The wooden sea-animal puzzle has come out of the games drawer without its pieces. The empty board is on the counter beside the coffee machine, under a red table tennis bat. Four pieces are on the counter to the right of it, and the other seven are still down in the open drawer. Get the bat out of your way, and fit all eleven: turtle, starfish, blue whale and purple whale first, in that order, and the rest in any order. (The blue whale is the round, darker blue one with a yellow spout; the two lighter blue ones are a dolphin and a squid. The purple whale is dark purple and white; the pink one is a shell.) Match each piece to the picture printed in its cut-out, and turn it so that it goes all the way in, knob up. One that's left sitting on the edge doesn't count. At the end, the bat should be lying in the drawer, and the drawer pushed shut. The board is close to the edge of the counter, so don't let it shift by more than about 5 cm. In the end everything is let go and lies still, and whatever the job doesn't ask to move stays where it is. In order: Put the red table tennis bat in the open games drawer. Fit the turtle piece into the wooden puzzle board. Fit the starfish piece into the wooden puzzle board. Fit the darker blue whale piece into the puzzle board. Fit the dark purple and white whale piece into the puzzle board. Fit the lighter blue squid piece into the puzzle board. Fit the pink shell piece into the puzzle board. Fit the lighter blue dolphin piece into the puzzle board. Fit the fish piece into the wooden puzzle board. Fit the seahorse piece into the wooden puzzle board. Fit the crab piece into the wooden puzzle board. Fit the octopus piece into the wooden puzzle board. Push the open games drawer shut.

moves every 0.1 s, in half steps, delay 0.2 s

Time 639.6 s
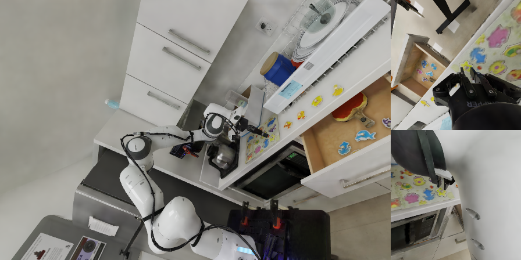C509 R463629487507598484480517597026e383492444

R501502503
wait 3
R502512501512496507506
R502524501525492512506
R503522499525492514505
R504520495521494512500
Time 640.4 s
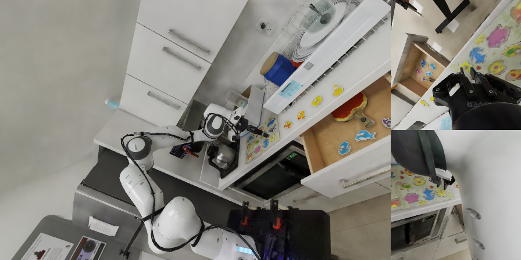C509 R463631487507599487479514597032e385491443

R503516499517494511500
R495516507515494510500
R495520507516494508500
R496514505512494507500
R499516502509496505500
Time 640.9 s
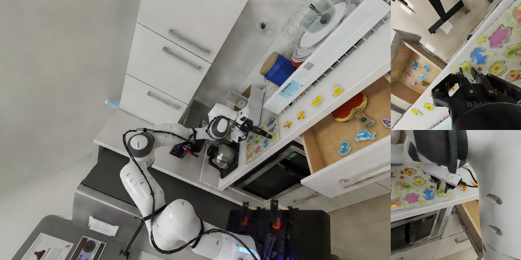C509 R464634487502600496477504597032e390491441

R499516502505496504500
R501516503505498504500
R501516503505498504500
R504514501
R506512500
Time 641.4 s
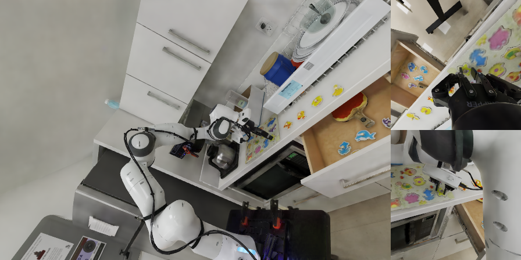C509 R463636487501600498476502597032e392491440

R506512500
R506512502
R506512500
R506510502
R506508502
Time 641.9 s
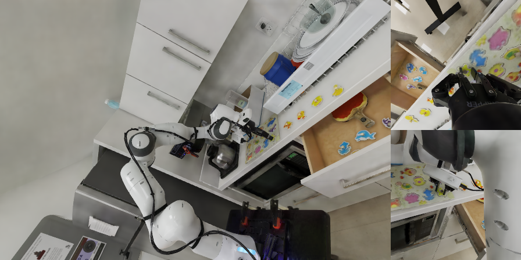C509 R463636487499600500476500597032e392492440

R504504506
R504502506
R504502506
R503502503
hold
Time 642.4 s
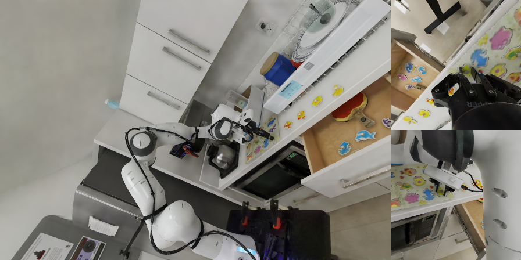C509 R464637487499600500475500597032e393492440

hold
R498500499500500500468
R498500499500500500468
R499500497498500499471
R498502495498500499481
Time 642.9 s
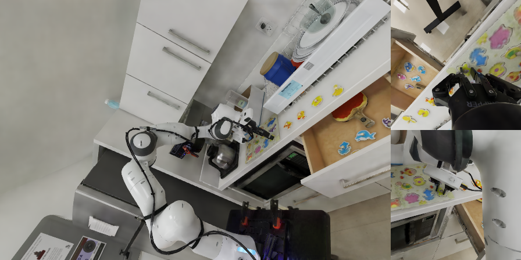C509 R464637487500600501475499597019e393493441

R497502497498500499488
R497502497498500499488
R497502497498500499488
R497502497
R497502497
R497502497
R497502497
R497502497
R497502497
R497502497
R497502497
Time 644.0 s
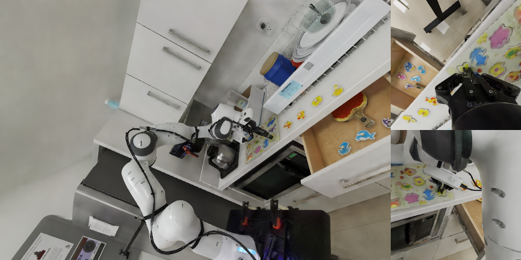C509 R464637487500600500475500597012e393493441

R497502497
R497494497
R497488497
R497480497
R497472497
R497466497
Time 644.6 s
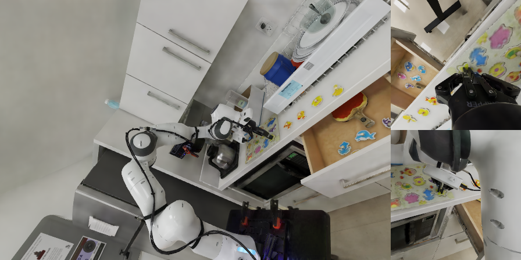C509 R464637487500600500475500597012e392493441

R499458497
R498460499500502511490
R496460500500502522490
R499464504500504523490
R507468509501504524490
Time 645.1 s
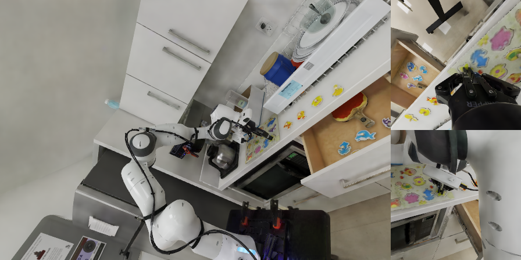C509 R462637486498600497475503597012e392492441

R512472513504502517490
R515476516505500510490
R514478518506498507490
R512480520505498504490
R513480518505498504490
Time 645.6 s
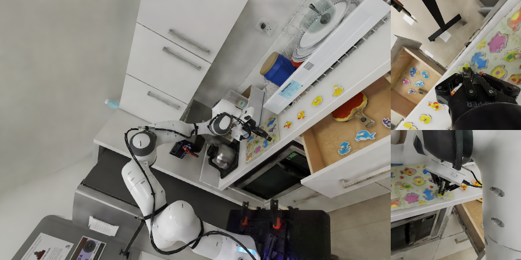C509 R461635485489599495477502597012e393492440

R514478518505498504490
R514480514506498502490
R512484509
R504490501
R496494499
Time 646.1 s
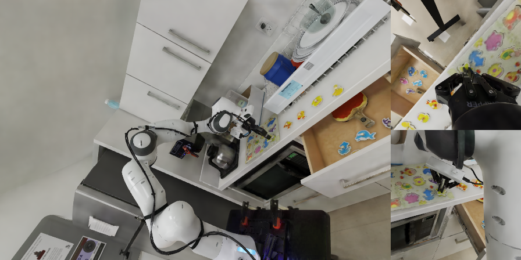C509 R463634487488599497477500597012e394493440

R494496500
R494496500
R494496500
R494496498
R495496496
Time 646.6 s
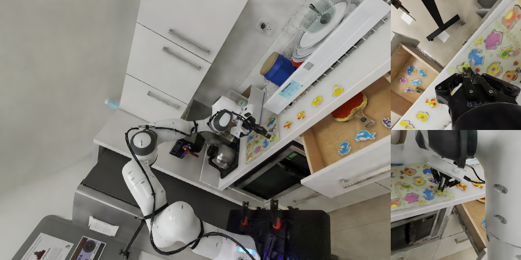C509 R464633487488599497476500597012e395493440

R496498494
R496500494
R496500494
R497500497
hold
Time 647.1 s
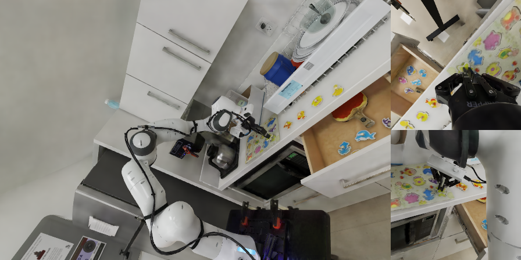C509 R463633487488599498476499597012e395492439

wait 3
R504502500500506500490
R506502496497512501490
R506502496497512501490
R505502498497512501490
R503508499499510502490
R502514501499508502490
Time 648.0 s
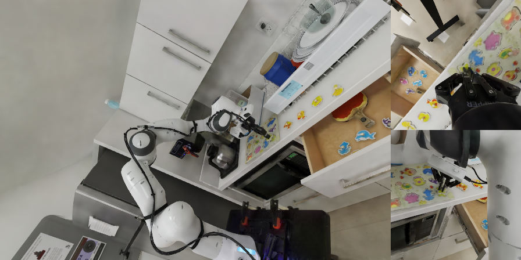C509 R463633486488599498477500597012e395492439

R502516501499508502490
R503518503499508502490
R505520504500508500490
R505520504500508500490
R504520506500508500490
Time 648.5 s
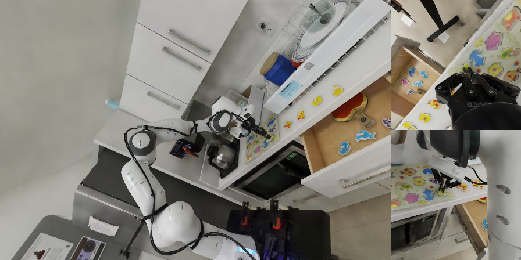C509 R463633486487599497478500597012e395492439

R506520507500508500490
R508520507500508500490
R507520509500508500490
R507518509500508500490
R509516510500506500490
R510512512
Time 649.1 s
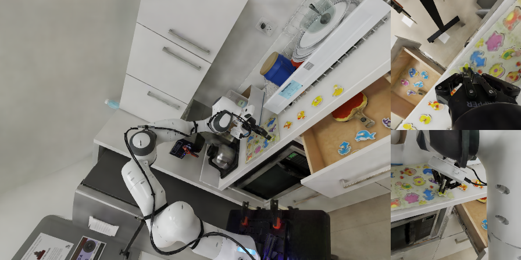C509 R462634485487599497479500598012e395492439

R511506511
R508504507
R505500504
hold
hold
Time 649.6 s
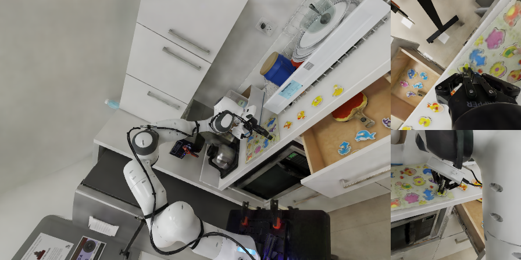C509 R463636487487599497481501598012e396494441

hold
hold
R496498499
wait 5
R500498496
R502498494
R504498495
R505498493
R507498494
R507498494
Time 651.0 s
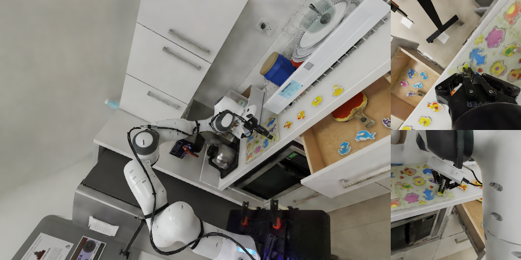C509 R464636486487599497481500598012e396494441

R506498496
R506498496
R503498497
hold
hold
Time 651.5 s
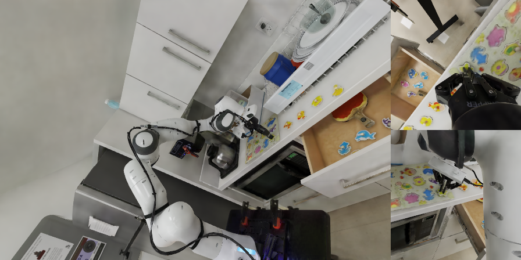C509 R465636486487599497482500598012e396494440

hold
hold
hold
hold
hold
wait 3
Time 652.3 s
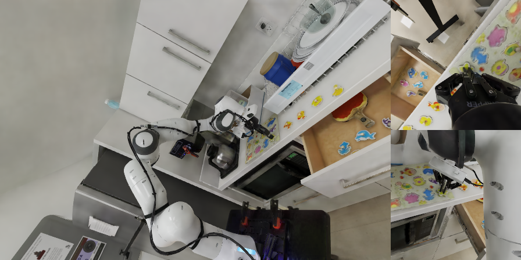C509 R465636486487599497481500598012e397494440

R497496501502500501490
R495494502
R492492503504502501490
R490490505
R488488504506502500490
R485488505506502500490
R484490502
R483494500
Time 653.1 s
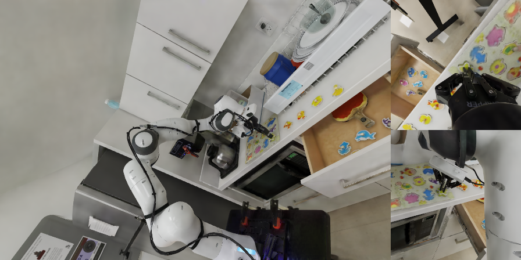C509 R465635486487599498480499598012e396494440

R483500500
R484506498
R485508499
R487510499
R489512500
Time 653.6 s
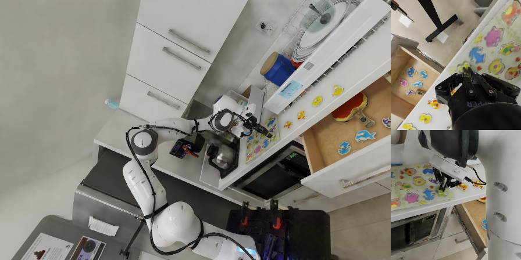C509 R465634486487599499480499598012e396493439

R489512500
R491514501
R494514500
R494512500
R496512500
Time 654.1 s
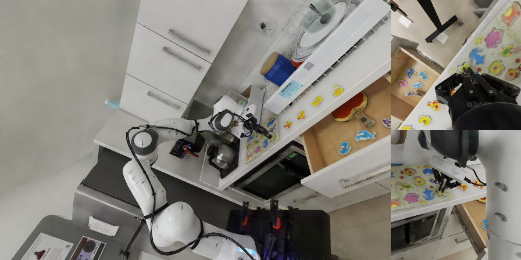C509 R464635486486599499480498598012e396493439

R496512500
R496512500
R496510500
R496506499
hold
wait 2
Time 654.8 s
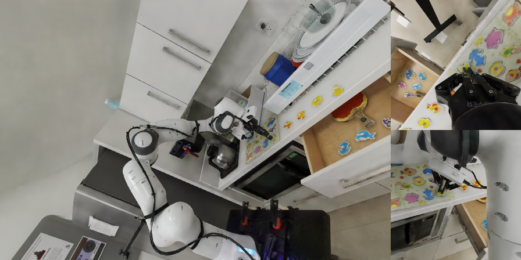C509 R463636486487599501481497598012e396493439

hold
R503500499
R504500500
R507500498
R510500497
R510500497
R510500497
R509500499
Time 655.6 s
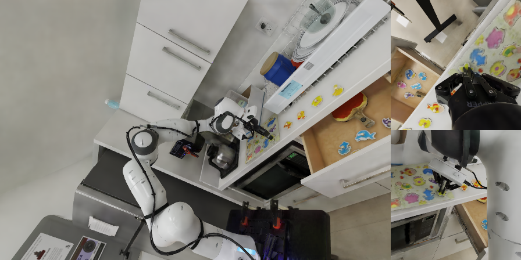C509 R464636486487599501481497598012e397493439

R508500501
R508500501
R508500501
R508500501
R508500501
R506500500
R506500502
R503500503
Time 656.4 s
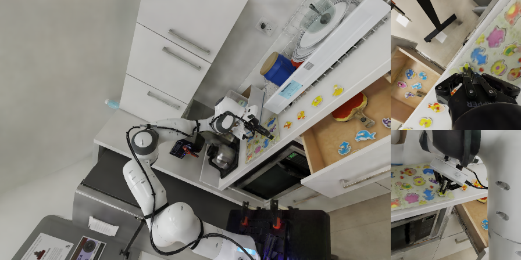C509 R465636485487599501482497598012e397493439

hold
hold
hold
hold
hold
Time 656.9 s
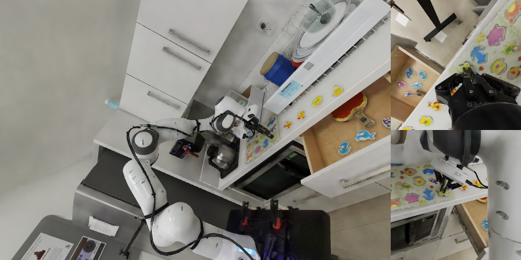C509 R466636486488599501481497598012e397494439

hold
hold
hold
hold
R496498500
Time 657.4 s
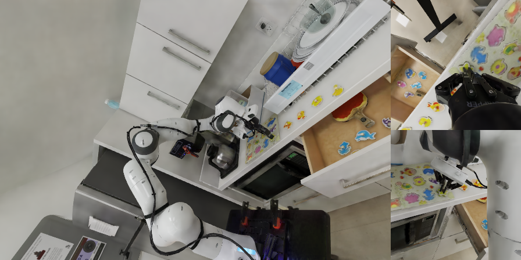C509 R465636486487599501481497598012e397494439

R495494502
R492492503
R490490505502500501490
R490486505
R490484505
R490484503
R490484503
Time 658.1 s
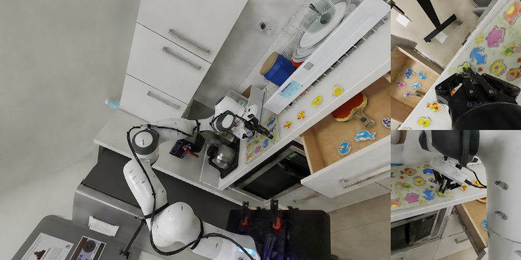C509 R465636486487599501481497598012e397494440

R491488501
R491490501
R491494501
R491496501
R491498501
R494500500
R494502500
R494502500
R494502500
R494502500
R496500499
R496500499
R496500499
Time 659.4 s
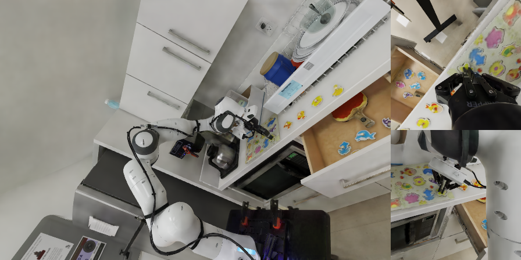C509 R464636487487599501481496598012e397494440

R496500499
R496500499
R497500497
R497500497
R497500497
R497500497
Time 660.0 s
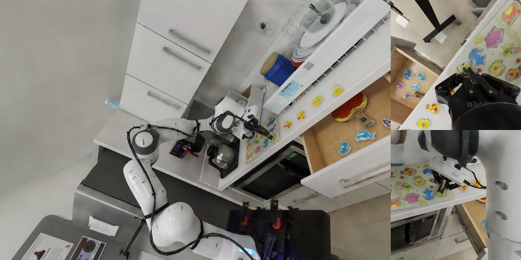C509 R464636487487599502481496598012e397494440

R497500497
hold
hold
hold
R503498499
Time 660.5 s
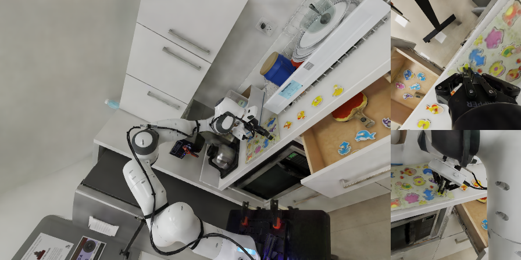C509 R463637487487599502482496598012e397493439

R505498498
R508498497
R510498495
R512498496
R512498496
R514498497
R514498497
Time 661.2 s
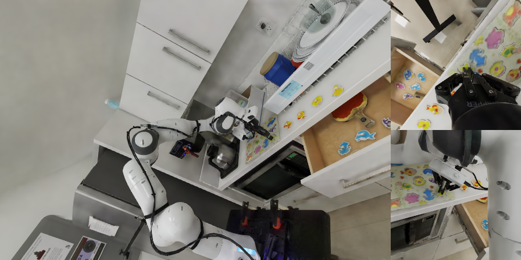C509 R464637486487599502481496598012e397493439

R511498500
R510498502
R508498501
R507498503
R507498503
R507498503
R507498503
R507498503
R506498502
R504500501
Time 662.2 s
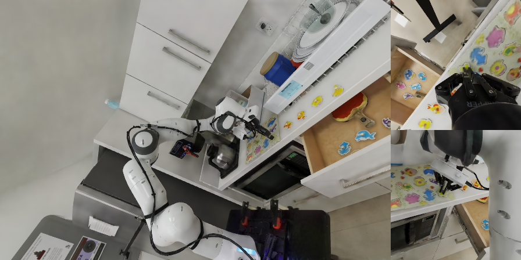C509 R465637485487599502481495598012e398493439

hold
hold
hold
hold
hold
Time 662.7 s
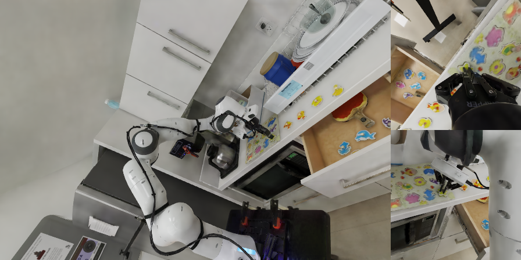C509 R465636486487599502481495598012e398493439

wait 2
R499502497501500498490
R497504497
R497504497
R497504497
R499504497
R500504496
R500502496
R501502496
R501502496
R501502496
R501502496
R501502496
R501502496
R500502496
R500502496
R500502496
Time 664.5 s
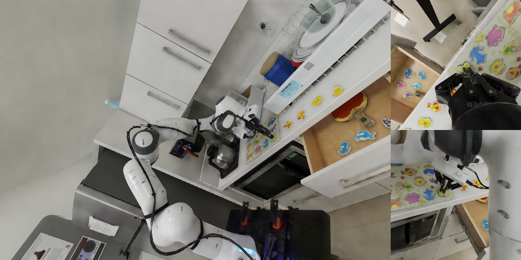C509 R466636486487599502481495598012e398494439

R498502495
R498502495
R498502495
R498502495
R497502497
R497502497
R497502497
R499500497500500500514
R500500500500500500514
R500490500500500500514
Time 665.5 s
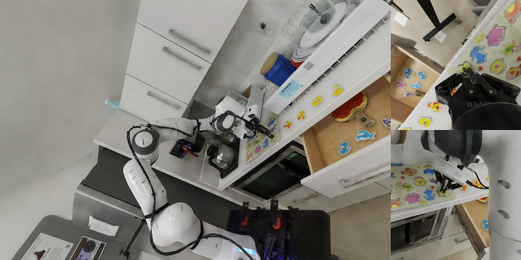C509 R466636486487599502481495598012e398494439

R500478504500500500506
R500462504
R500446506
R497448507
R493454508
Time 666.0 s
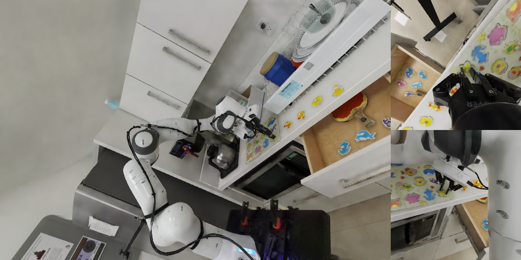C509 R467636485489599502481496598026e397493439

R488462504
R487470499
R485472499
R485472499
R487474499
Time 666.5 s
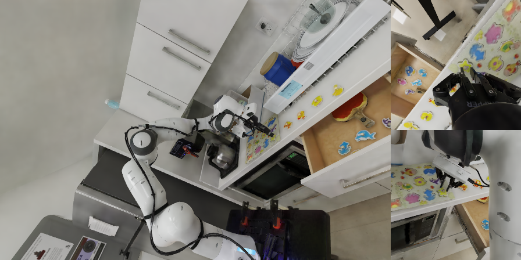C509 R467633486489599503481495598026e396492438

R491480501
R494488500
hold
hold
R502506501
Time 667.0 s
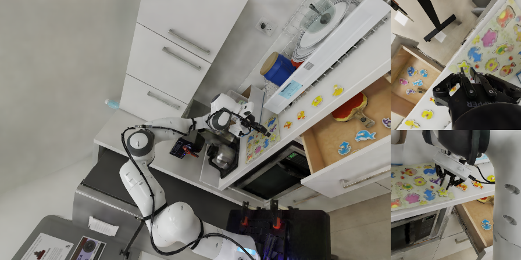C509 R466629486487599502481495598026e396490436

R504506501
R504504501
R506504502
R506504502
R506504502
R506504502
R506504502
R507516503498496489506
R510526502498492478506
R507528503498492478505
R500530500496494481500
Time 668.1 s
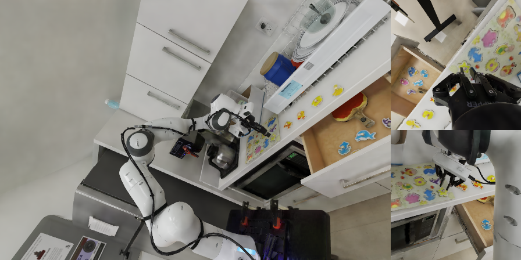C509 R466630486490600502480496598032e395490437

R499526497498496489500
R504522495497498490500
R507520494498498493500
R507520494500500494500
R504522495
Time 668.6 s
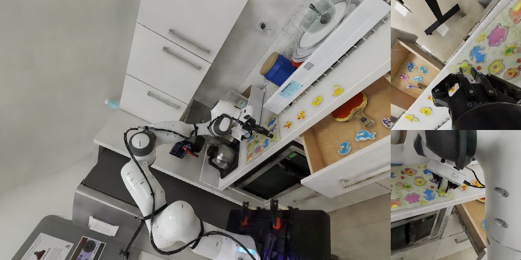C509 R466635486498600500476500597032e393492440

R503518497
R500514500
R499508504
R499506504
R499506504
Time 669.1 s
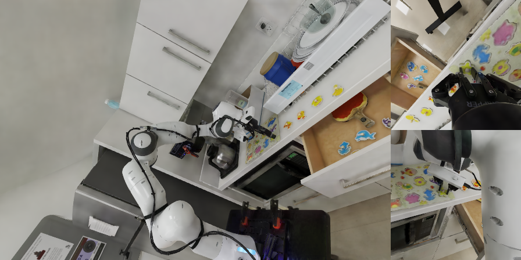C509 R467637485499600499476501597032e394493441

R497506503
R497506501
R497504501
R496504500
R496504500
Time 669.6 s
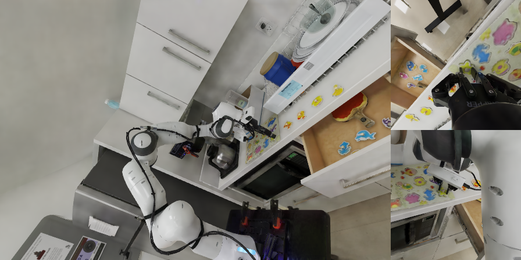C509 R467637486500600500476501597032e394493441

R496504500
R496504500
R496504500
R496504500
R496504500501500503468
R496504500501500503468
R496504499499500502470
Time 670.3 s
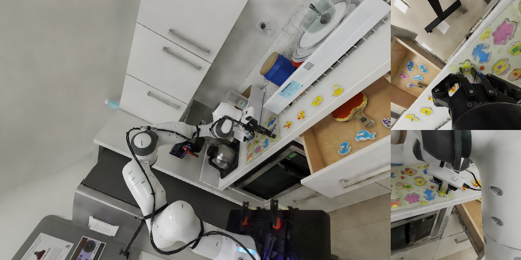C509 R467637486500600500477500597029e394493441

R498506495499500502481
R496506494499500502488
R496506494499500502488
R496506494499500502488
R496506494
R496504494
R496504494
R496504494
R496504494
R496504494
R496504494
R496504494
R496498494
R496490494
R496482494
R496476494
R496468494
R496462494
R494462493487498495490
R493464495477496487490
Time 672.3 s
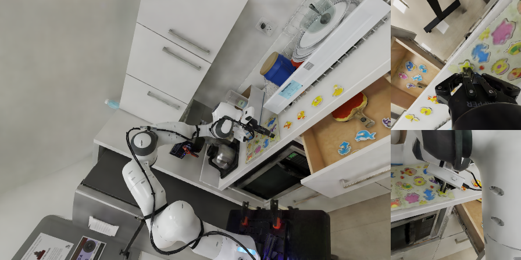C509 R467637486500600500477500597012e393493441

R494470500474498484490
R493480506474498484490
R500488504480500486490
R511488500485500488490
R517484500490500492490
